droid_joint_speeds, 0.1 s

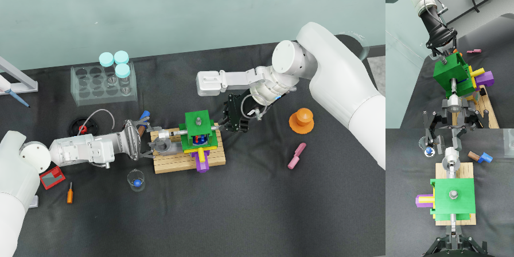R joints 90 17 -113 -46 52 11 65, 552 -51 134, -2 50 -87, 100 4 0, 7. L joints -67 34 109 -42 -67 -55 -49, 541 103 130, 19 -96 -22, -86 -5 -51, 23. Camera 86 69 1083, 44 -5 -90, -11 -99 0

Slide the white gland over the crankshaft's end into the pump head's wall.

[0.00, 0.00, 0.00, 0.00, 0.00, 0.00, 0.00, 1.00, 0.00, 0.00, 0.00, -0.03, 0.00, 0.01, 0.02, 1.00]
